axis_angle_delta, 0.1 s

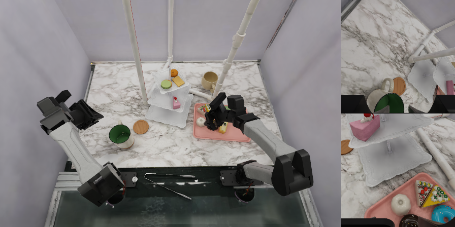R 272 -167 103, 48 59 -65, 75 -66 -5, 71. L 210 344 243, 68 -23 -69, 31 -77 56, 32. Camera -167 42 961, 49 -1 -87, -1 -100 0

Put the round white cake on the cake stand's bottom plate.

right position: -0.3 -0.8 -1.6; rotation: 0.33 -0.48 0.81 4.2; gripper: 7.1
left position: 0.0 0.0 0.0; rotation: 0.50 -0.71 -0.49 0.1; gripper: 3.2
